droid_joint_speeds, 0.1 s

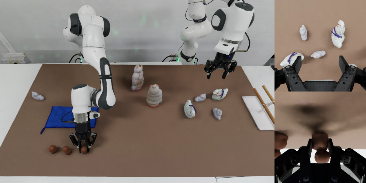R joints 37 44 -27 -98 63 178 143, 792 -303 25, 67 0 -74, 0 100 0, 37. L joints 17 -27 -23 -132 -13 122 6, 492 395 261, 25 0 -97, -1 -100 0, 79. Camera 1036 -40 875, -59 2 -80, 1 100 2

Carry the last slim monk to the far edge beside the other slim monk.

[0.03, 0.00, -0.03, -0.01, 0.00, -0.02, 0.03, 0.36, 0.00, 0.00, 0.00, 0.00, 0.00, 0.00, 0.00, 0.11]
